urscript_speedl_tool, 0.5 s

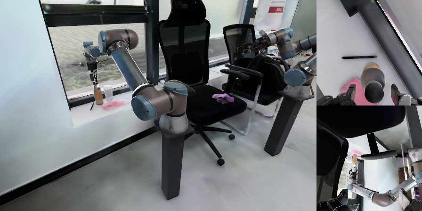R 545 233 1187, -94 34 -5, 6 0 -100, 88. L -518 519 1349, 1 100 0, -9 0 100, 65. Camera 1095, 0 48 88, 100 0 0

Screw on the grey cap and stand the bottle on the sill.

speedl(in_tool([0.000, 0.000, 0.000, 0.00, 0.00, 0.00]), a=5) # right
rq_move(0) # right
speedl(in_tool([-0.064, -0.074, -0.162, 0.00, 0.00, 0.00]), a=5) # left
rq_move(66) # left
